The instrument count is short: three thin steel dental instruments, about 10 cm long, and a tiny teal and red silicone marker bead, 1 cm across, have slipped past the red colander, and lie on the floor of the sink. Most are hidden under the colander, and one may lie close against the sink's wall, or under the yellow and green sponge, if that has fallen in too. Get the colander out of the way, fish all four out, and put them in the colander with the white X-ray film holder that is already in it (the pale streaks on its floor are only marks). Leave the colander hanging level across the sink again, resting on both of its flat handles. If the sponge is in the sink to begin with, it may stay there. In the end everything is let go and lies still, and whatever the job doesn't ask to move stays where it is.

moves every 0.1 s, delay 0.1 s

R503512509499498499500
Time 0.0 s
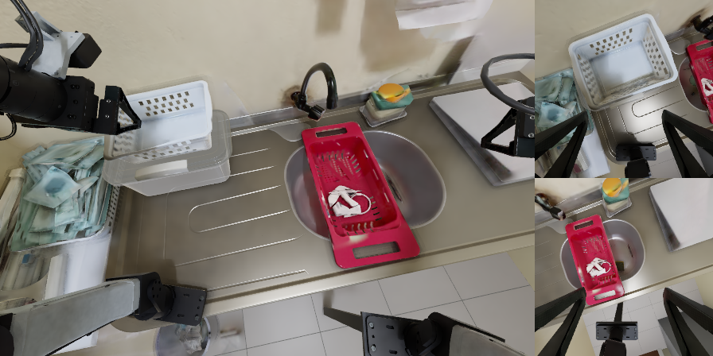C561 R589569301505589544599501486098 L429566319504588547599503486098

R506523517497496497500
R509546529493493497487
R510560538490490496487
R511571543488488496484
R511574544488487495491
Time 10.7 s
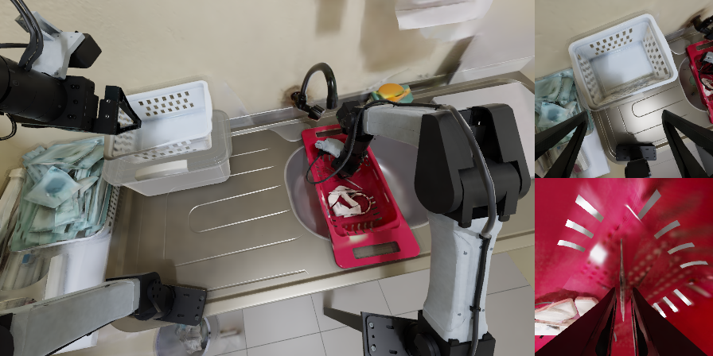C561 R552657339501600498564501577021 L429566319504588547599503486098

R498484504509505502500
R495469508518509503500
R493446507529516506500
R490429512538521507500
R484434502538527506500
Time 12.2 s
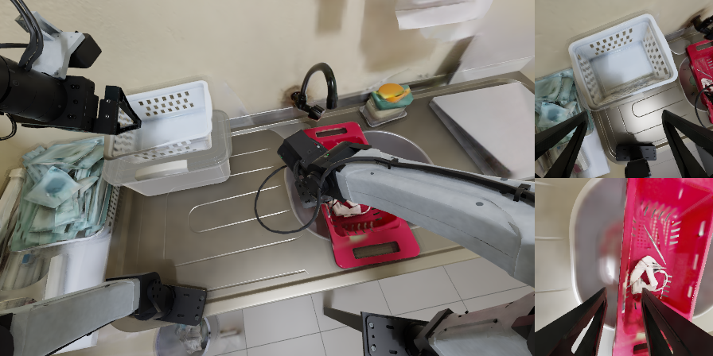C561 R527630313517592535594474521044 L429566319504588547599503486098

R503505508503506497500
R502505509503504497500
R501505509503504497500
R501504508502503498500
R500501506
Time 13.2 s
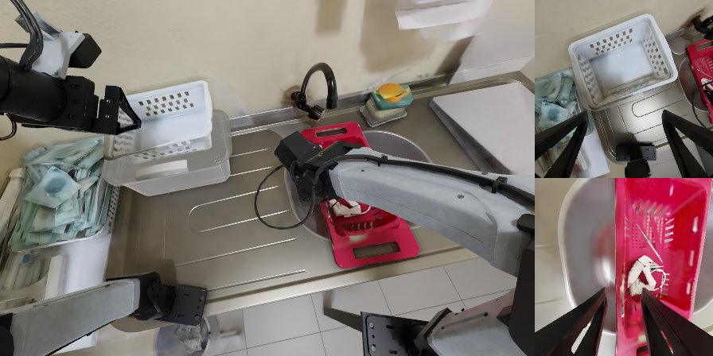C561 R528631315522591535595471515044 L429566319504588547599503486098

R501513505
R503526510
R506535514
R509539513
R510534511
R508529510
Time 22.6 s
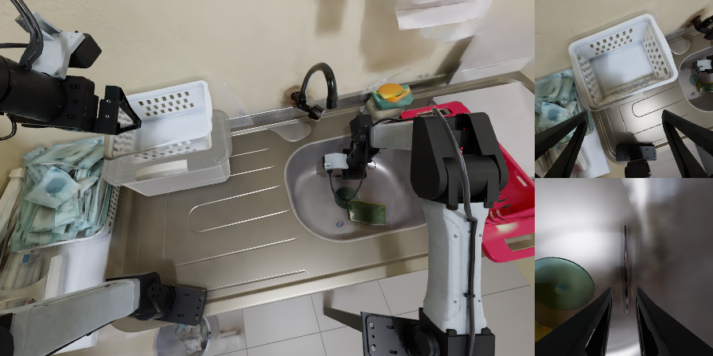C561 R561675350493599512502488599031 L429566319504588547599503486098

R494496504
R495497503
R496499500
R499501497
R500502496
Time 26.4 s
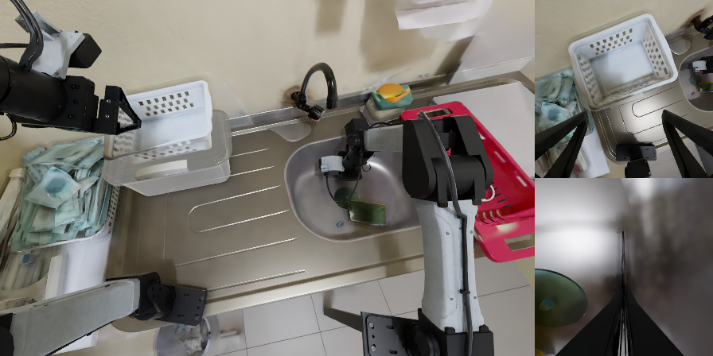C561 R559680351493599512500488599005 L429566319504588547599503486098

R500502498
R500502498
R501489493498501500496
R503475489497502500496
R505450485497503500496
R508426483497504500496
R512402491502507500496
R515389498507510500496
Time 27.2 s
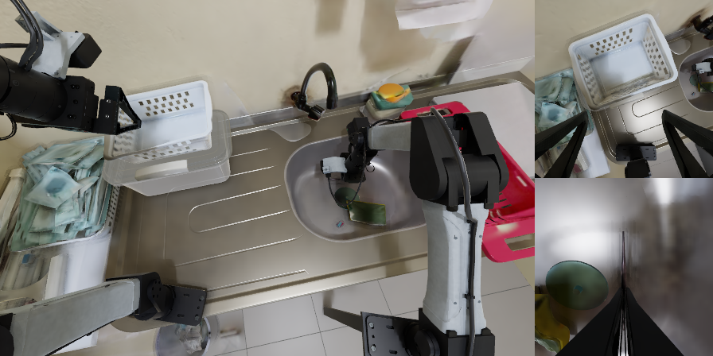C561 R559668346493599508500492600005 L429566319504588547599503486098

R518391494507512500496
R523399487505514500496
R528406483505515500496
R530406484506515500496
R543408490510515499496
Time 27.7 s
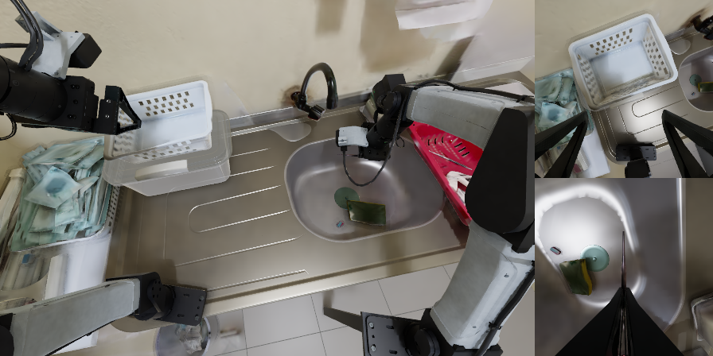C561 R565633344494598518513483598005 L429566319504588547599503486098

R556410495513516498496
R573431495515516496496
R584449494515516494496
R588467493514515493496
R588477494514513492496
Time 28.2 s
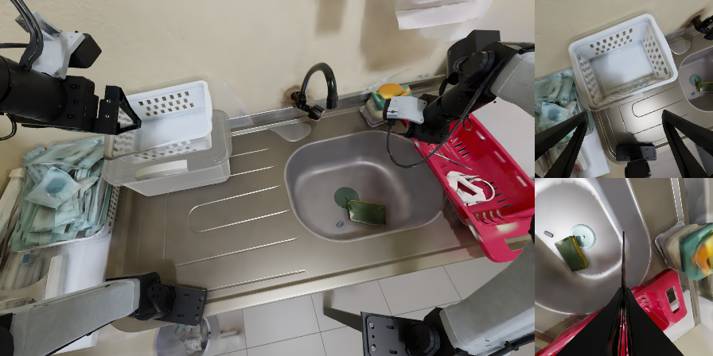C561 R591614343501595532533470589005 L429566319504588547599503486098

R582485494513512492496
R577487495513511492496
R558500496505508496496
R543514497498505500496
R525530500491502505496
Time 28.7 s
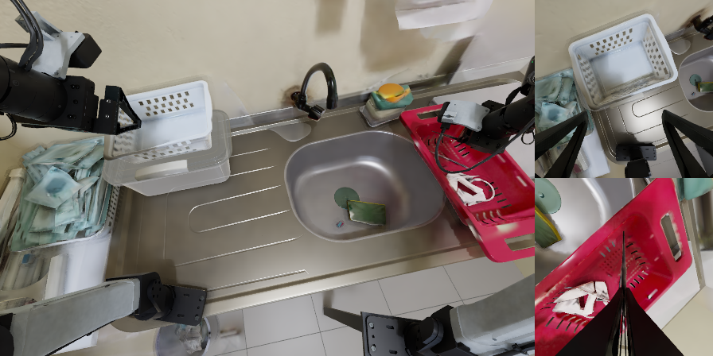C561 R620618339511593535546464581005 L429566319504588547599503486098

R513539500487500507496
R506537499487500508496
R505534497487500507496
R505524499490501505496
R506517500493501504496
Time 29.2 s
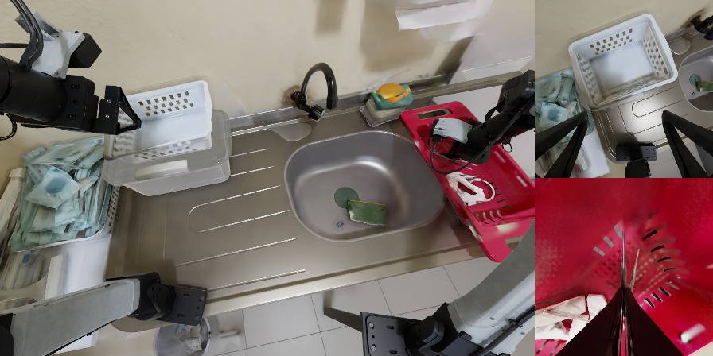C561 R622638340501599517548484586005 L429566319504588547599503486098

R505503498496501502496
R505493498
R504488498
R505487499
R505488499
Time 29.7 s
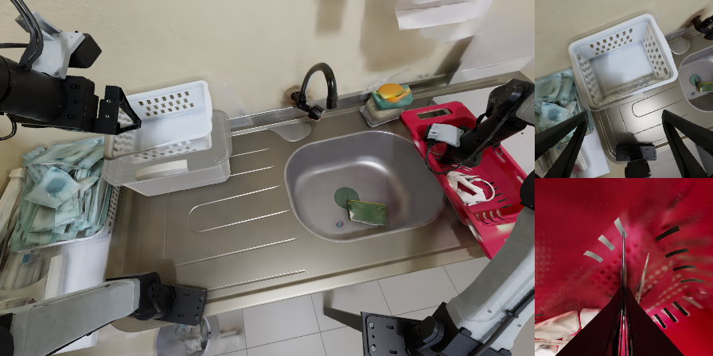C561 R622642340499599513549489587005 L429566319504588547599503486098

R505488499
R505489499
R504492498
R503493499
R502493500
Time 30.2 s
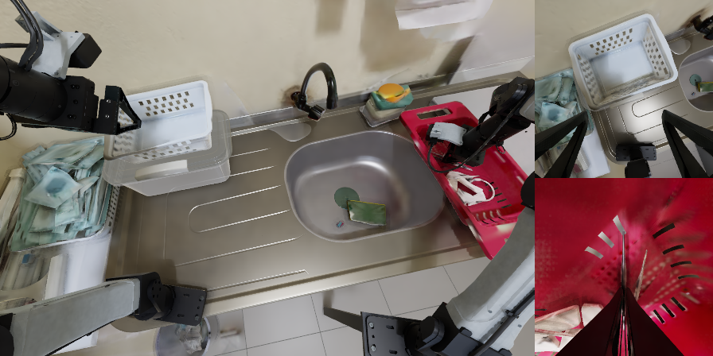C561 R623641340499599512549490586005 L429566319504588547599503486098

R501493501
R501494502
R501494502
R501494502
R501494502
R501495502
R501496501
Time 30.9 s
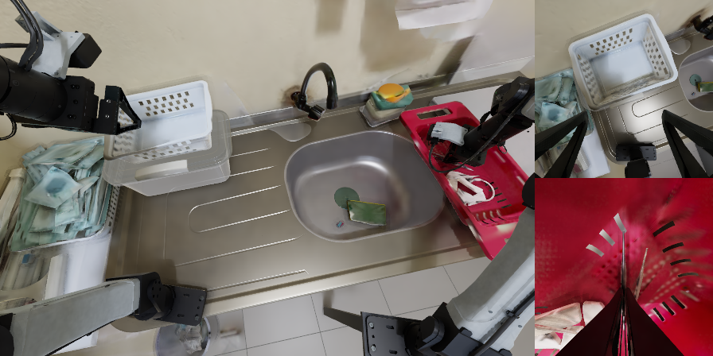C561 R623640340499599513549489586005 L429566319504588547599503486098

hold
hold
hold
hold
R500501500500500500518
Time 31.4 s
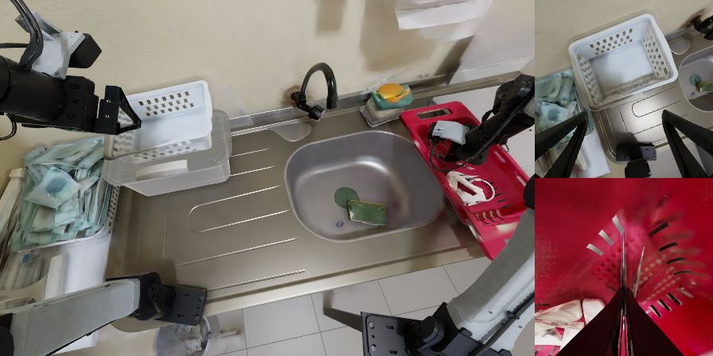C561 R623639340500599514549488586005 L429566319504588547599503486098

R500501500500500500518
R500500500500500500514
R500499500
R497486496498499501500
R493472492496498502500
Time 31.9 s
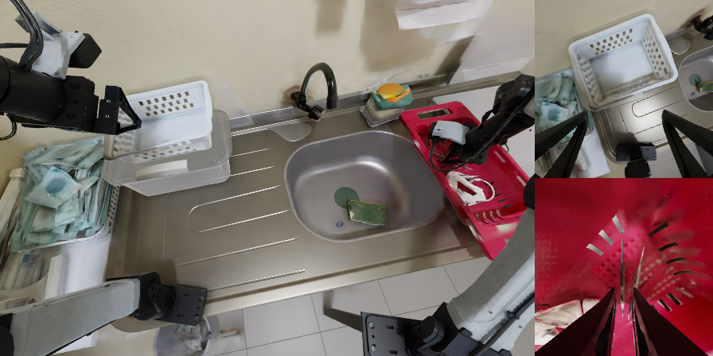C561 R623639340500599513549489586022 L429566319504588547599503486098

R490450492497498502500
R487435492497497501500
R465442486497494500508
R446457478495491500508
R422484470492487500514
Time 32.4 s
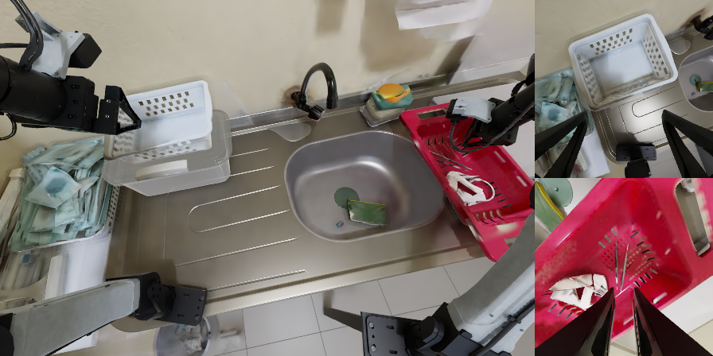C561 R619615339501599517545484588029 L429566319504588547599503486098

R415501470491486500510
R421524472491487499514
R431536478494490498509
R444555484496492497510
R454566490498493497506
